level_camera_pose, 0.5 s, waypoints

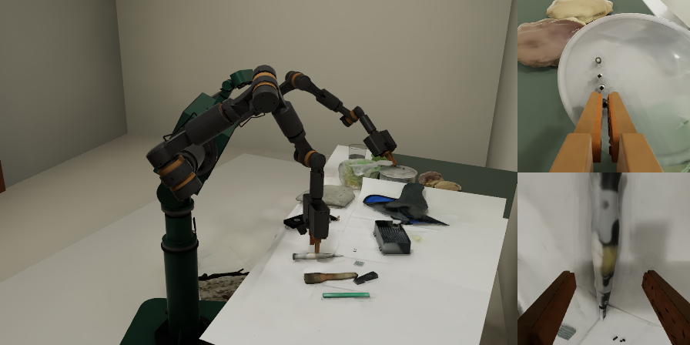R 176 774 1453, 0 100 0, -19 0 98, 44. L 590 736 2142, 49 70 -52, -73 0 -69, 3. Base. Head -14 62. Camera 820, 0 34 94, 100 0 0
R544694613500600500481500598044 L647684785549570448427500431003 B500500500 E500500

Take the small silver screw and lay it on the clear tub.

R544697614500600500481500598043 L648684786550570448427501431015
